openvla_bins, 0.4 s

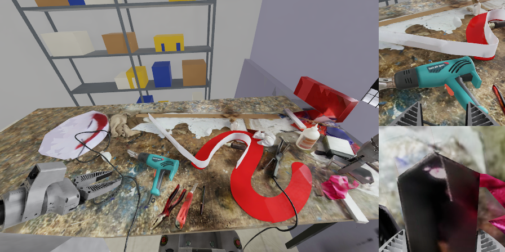R 747 192 664, 4 63 77, -82 46 -34, 78. L -277 188 498, 50 3 87, 81 34 -48, 50. Base. Camera 629, -3 -79 -62

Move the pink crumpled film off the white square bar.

129 129 127 128 128 128 199 128 128 128 128 128 128 109 128 128 128
